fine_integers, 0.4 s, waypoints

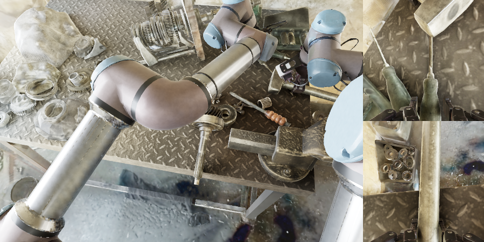R 741 -203 22, 12 -2 -99, -99 12 -12, 31. L 881 -57 24, 14 -39 -91, -59 71 -39, 41. Camera 78 30 781, 50 17 -85, 21 -98 -7
74084,-20291,2231,-20302,22874,-1400,3097,88136,-5667,2382,-9978,28994,-6561,4143

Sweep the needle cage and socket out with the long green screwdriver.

74003,-20284,1850,-20336,22897,-1373,40,88337,-5601,2075,-9967,28995,-6547,168
